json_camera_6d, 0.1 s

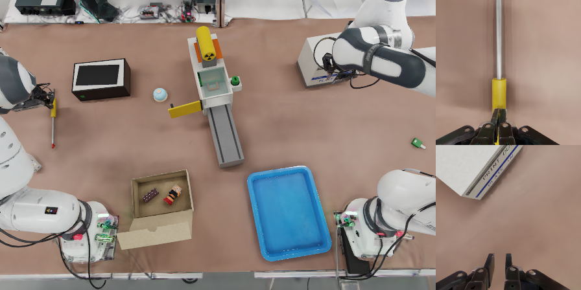R 416 -241 939, 1 35 94, 79 57 -22, 15. L -761 -178 1170, 1 34 94, -98 21 -6, 0. Camera 1053, -1 -35 -94
{"right": {"position": [0.416, -0.241, 0.939], "rotation": [0.608, -0.745, 0.274, 0.794, 0.566, -0.221], "gripper": 0.015}, "left": {"position": [-0.761, -0.178, 1.170], "rotation": [0.218, 0.918, -0.331, -0.976, 0.209, -0.062], "gripper": 0.000}}

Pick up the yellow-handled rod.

{"right": {"position": [0.416, -0.241, 0.939], "rotation": [0.608, -0.745, 0.274, 0.794, 0.566, -0.221], "gripper": 0.015}, "left": {"position": [-0.747, -0.174, 1.174], "rotation": [0.224, 0.912, -0.344, -0.974, 0.215, -0.066], "gripper": 0.000}}
